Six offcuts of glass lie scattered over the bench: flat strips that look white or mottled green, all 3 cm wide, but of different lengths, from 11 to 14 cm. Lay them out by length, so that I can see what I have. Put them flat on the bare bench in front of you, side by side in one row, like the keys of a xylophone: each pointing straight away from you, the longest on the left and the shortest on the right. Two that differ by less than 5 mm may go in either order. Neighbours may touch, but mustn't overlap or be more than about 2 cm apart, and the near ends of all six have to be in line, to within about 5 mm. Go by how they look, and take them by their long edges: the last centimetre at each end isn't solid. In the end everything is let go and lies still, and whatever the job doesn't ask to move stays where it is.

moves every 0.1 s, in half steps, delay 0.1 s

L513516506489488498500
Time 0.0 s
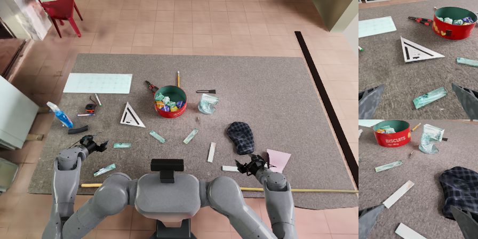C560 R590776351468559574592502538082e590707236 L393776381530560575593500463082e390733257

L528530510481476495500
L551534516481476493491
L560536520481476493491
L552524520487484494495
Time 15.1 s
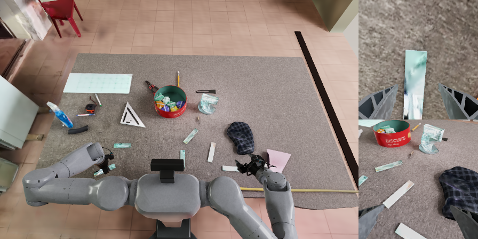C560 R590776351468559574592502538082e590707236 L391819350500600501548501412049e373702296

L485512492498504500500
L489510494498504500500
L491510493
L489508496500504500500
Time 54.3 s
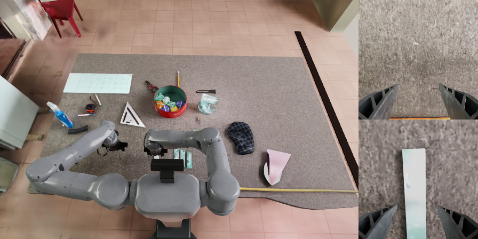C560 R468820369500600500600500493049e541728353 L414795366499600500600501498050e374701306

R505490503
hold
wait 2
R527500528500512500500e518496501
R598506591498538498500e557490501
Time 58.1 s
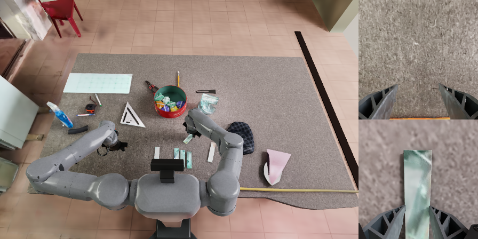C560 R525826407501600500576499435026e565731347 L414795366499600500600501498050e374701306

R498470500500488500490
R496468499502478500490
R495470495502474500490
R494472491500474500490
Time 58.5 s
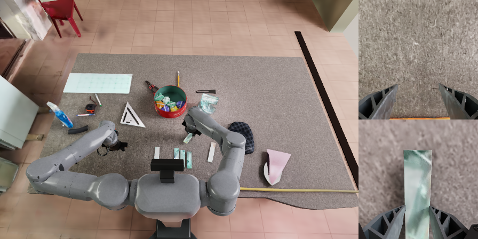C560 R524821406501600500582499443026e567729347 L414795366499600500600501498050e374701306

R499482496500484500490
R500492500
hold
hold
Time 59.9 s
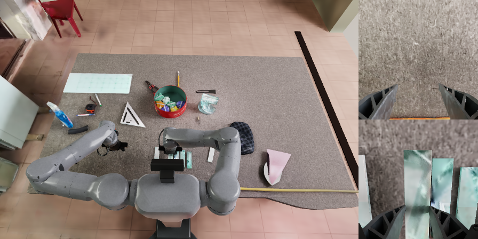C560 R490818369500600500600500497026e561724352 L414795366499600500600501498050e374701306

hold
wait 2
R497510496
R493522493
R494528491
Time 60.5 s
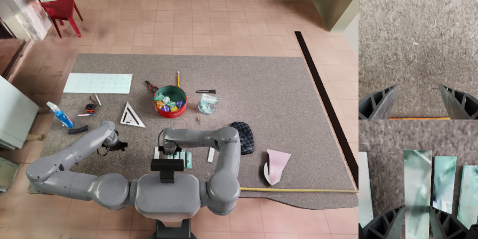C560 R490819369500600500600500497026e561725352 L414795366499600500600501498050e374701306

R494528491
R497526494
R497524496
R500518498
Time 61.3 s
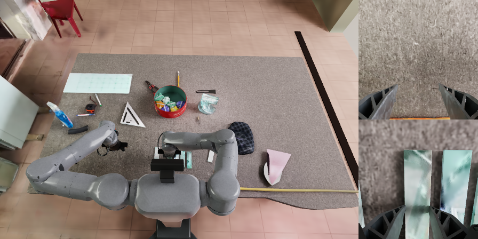C560 R489826368500600500600500497026e558728351 L414795366499600500600501498050e374701306

R500502500500500500514
R500502500500500500510
R500502500500500500506
hold
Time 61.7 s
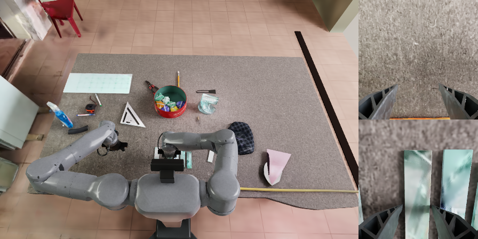C560 R489826368500600500600500497036e558728351 L414795366499600500600501498050e374701306

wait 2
R500488500
R500476500
R502470502500504500514
R507470503502508500514
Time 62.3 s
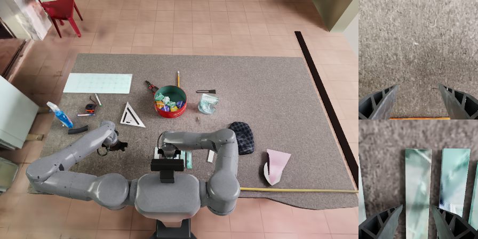C560 R489824367500600499600500497039e559727351 L414795366499600500600501498050e374701306

R511470502500510500509
R512470502500510502500
R509480507500506502500
R505490503
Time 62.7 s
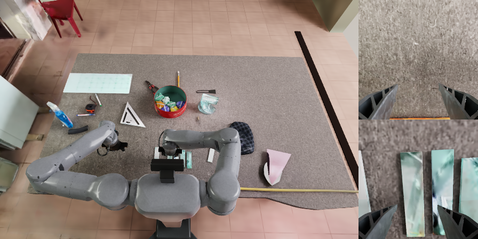C560 R490819368500600500600500491050e562725351 L414795366499600500600501498050e374701306

R502496502
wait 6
R513502506e508498499
R553506526502504498500e537492490
R607508545504508497500e571482476
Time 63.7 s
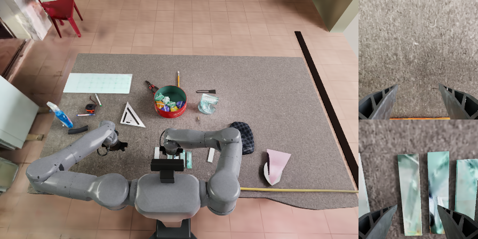C560 R493818369500600500600500491050e565724350 L414795366499600500600501498050e374701306

R657508555504514497500e603472459
R691506551502516498500e618466442
R707500537500518498500e619462425
R703492515500520498500e610460417
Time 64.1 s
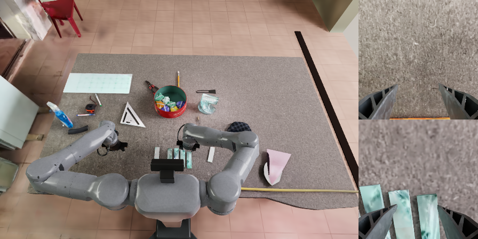C560 R527819379500600501599500483050e585718340 L414795366499600500600501498050e374701306

R680488498500518498500e591462416
R640488487498514500500e567470428
R587492488498510500500e541480453
R539496493e517492479
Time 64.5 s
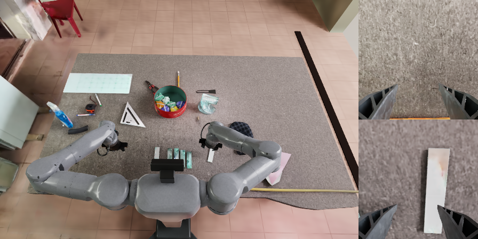C560 R555817378500600500596500474050e599713328 L414795366499600500600501498050e374701306

R508500499
hold
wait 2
R504510499
R506518501
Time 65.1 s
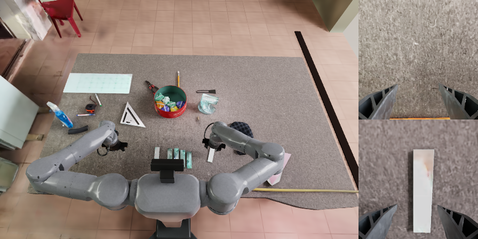C560 R556817378500600500596500473050e600712326 L414795366499600500600501498050e374701306

R510524498
R510526496
R508526497500500498495
R506526499500500498495
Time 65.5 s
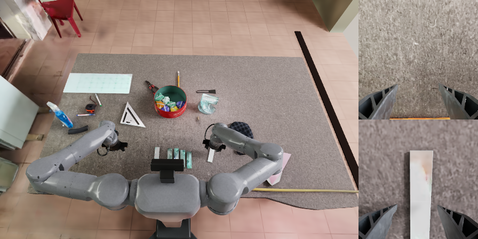C560 R557821378500600500596500473049e600714327 L414795366499600500600501498050e374701306

R504526497500500498495
R504524497
R502516498
R502510498
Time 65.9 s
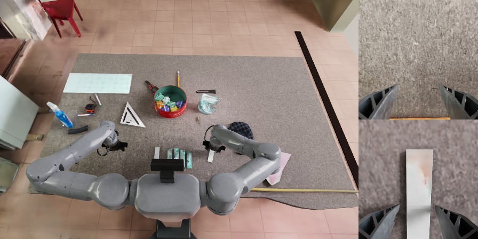C560 R558825378501600500596499473044e599715328 L414795366499600500600501498050e374701306

R502508500
R504506497
R504504497
R502504498500500500472
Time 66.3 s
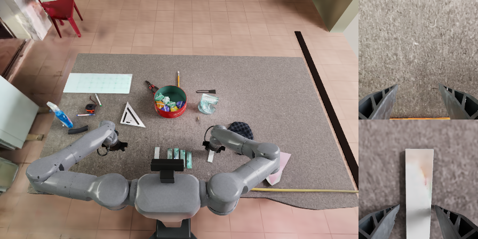C560 R558826378501600500596499473044e598716328 L414795366499600500600501498050e374701306

R502504500500500500472
R504502499500500500483
R504502499500500500489
R502502500500500500490
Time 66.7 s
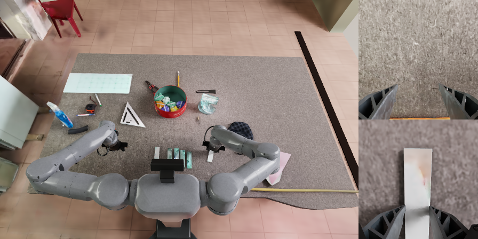C560 R558826378500600500596500474026e598716328 L414795366499600500600501498050e374701306

R502502500500500500490
R502490500
R502478500
R498470498500496500490
R492468501500492500490
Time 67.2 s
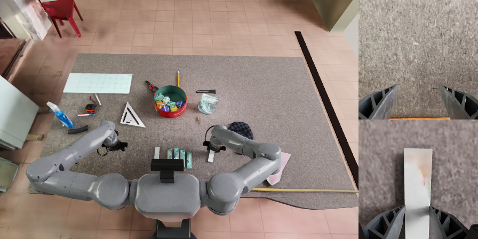C560 R559823377501600500597499475027e599714327 L414795366499600500600501498050e374701306

R486468502500492502490
R482468503500492502490
R487478504500494502490
R491490506
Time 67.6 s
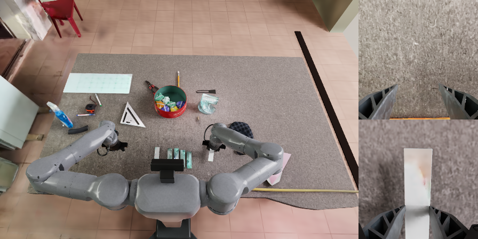C560 R557819377501600499598499479027e600713327 L414795366499600500600501498050e374701306

R496496503
R496496503
R496496503
R496496503
R496498501
hold
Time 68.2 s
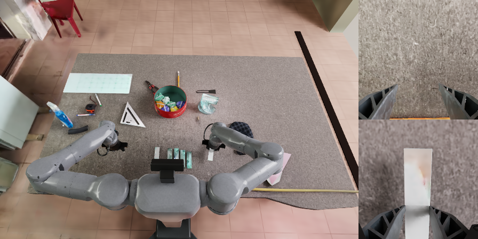C560 R556818377500600500598499480027e600712327 L414795366499600500600501498050e374701306

hold
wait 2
R490500504e495502505
R465504510502496500490e484508523
R428508518502492498490e463516545
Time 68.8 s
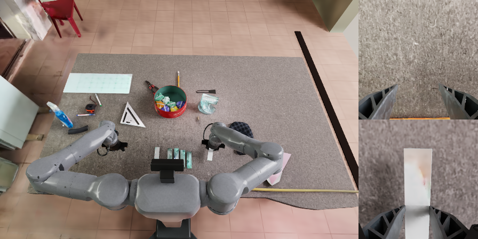C560 R554818378500600500598500480027e599713328 L414795366499600500600501498050e374701306

R390512518502490498490e442524564
R355512516502488500490e421528574
R333510506500486502490e403530577
R320506491500486502490e390532573
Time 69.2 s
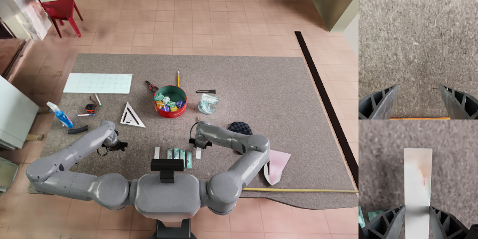C560 R532820381501600501599499485027e587717339 L414795366499600500600501498050e374701306

R316500476500486500490e381530564
R319496459498484500490e379528553
R334490451498486502490e385522537
R360490448498488502490e399518525
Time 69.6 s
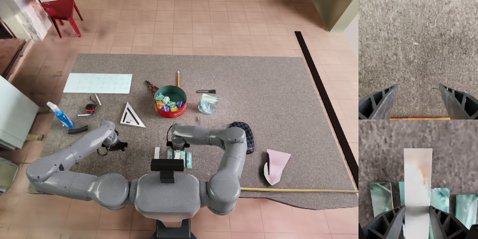C560 R498819376501600501600499493027e566722351 L414795366499600500600501498050e374701306

R395490455498492500490e419512515
R436494470e449508509
R472498488e476504502
R493500497
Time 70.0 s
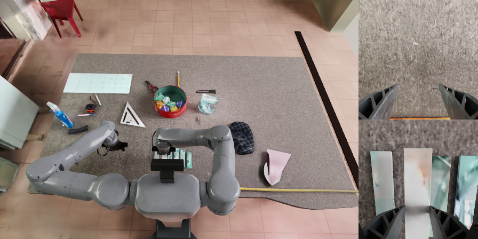C560 R480817369500600500600500497027e552724354 L414795366499600500600501498050e374701306

hold
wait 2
R496512499
R491522497
R491528497
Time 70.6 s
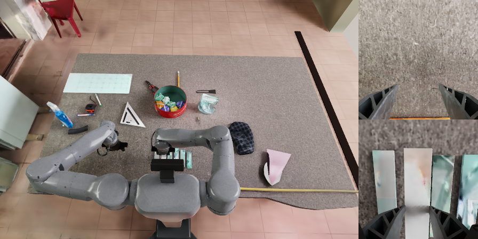C560 R479819369500600500600500497027e551725354 L414795366499600500600501498050e374701306

R493528495
R495518497
R498518498
R498520500
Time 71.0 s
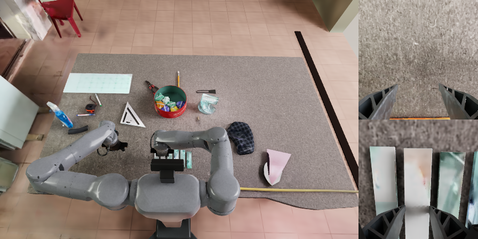C560 R478823368500600500600500497027e549727353 L414795366499600500600501498050e374701306

R502518500
R502512500
R502508500
R500506500
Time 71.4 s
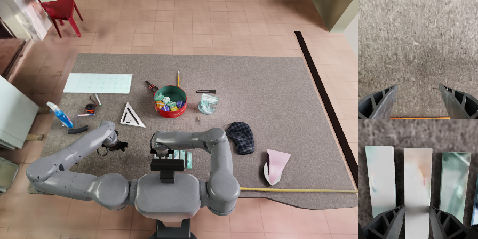C560 R478825368500600500600500497027e548728353 L414795366499600500600501498050e374701306

R500504500
R500504500500498500514
R502502500500498500509
R502502502500500500506
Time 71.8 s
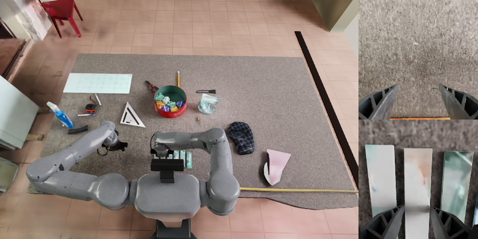C560 R478826368500600500600500497033e548729353 L414795366499600500600501498050e374701306

hold
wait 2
R502490500
R502478500
R502470500500500500514
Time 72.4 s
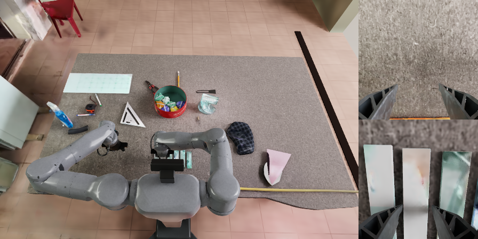C560 R478825368500600500600500497036e549728353 L414795366499600500600501498050e374701306

R502468502502500500514
R508470501502500500509
R510470500
R509480503
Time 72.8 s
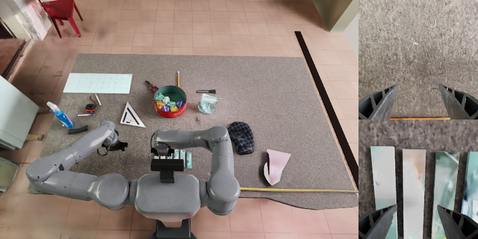C560 R479820368501600500600499498050e550726354 L414795366499600500600501498050e374701306

R502490502
R500496500
hold
hold
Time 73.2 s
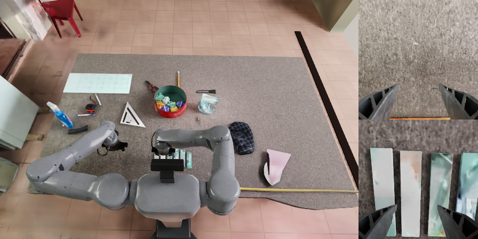C560 R480818368501600500600499498050e552725354 L414795366499600500600501498050e374701306

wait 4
R506498501e508500499
R527498506498500500500e528498495
R559496511e555494491
R588490516498502500500e580490483
R610484516496502503500e601484471
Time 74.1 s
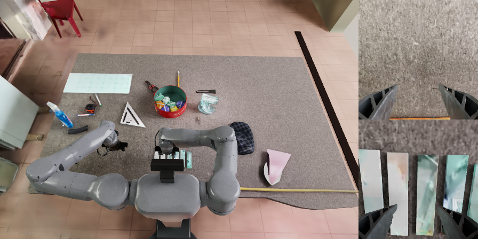C560 R490817369500600499600500498050e562723351 L414795366499600500600501498050e374701306

R626478514e613480459
R637474508e617476446
R640466499e617470434
R640462491e611468423
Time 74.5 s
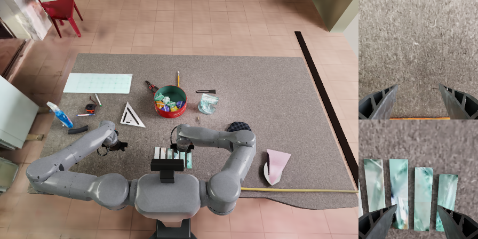C560 R511812370499600498600501499050e580720344 L414795366499600500600501498050e374701306

R632460486e601466414
R620460480e587466411
R606462476504502499500e571468413
R587466477e556472422
